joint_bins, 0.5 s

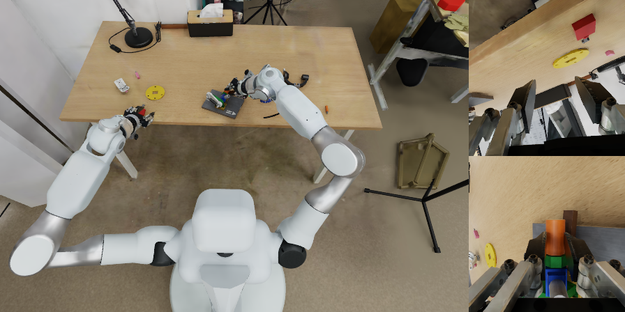R joints -100 -66 80 75 -144 -21 41, 645 6 45, 50 52 -69, -27 -66 -70, 20. L joints 47 30 -40 -112 67 -46 3, 519 328 65, 83 -15 -55, 34 90 28, 43. Camera -131 -18 877, 48 -1 -88, 0 -100 1

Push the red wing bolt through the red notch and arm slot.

128 128 128 128 128 128 128 20 116 156 159 133 37 148 177 112
